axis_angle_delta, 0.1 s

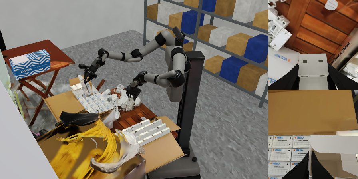R 664 27 359, 57 37 -73, 46 -88 -9, 2. L 329 122 250, 9 -9 -99, -81 58 -12, 38. Camera 453 1586 1339, -8 -82 -56, -100 9 0

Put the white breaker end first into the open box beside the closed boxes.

right position: 0.0 0.0 0.0; gripper: 0.0
left position: 1.9 0.3 2.6; rotation: -0.66 0.26 0.71 9.1; gripper: 0.0
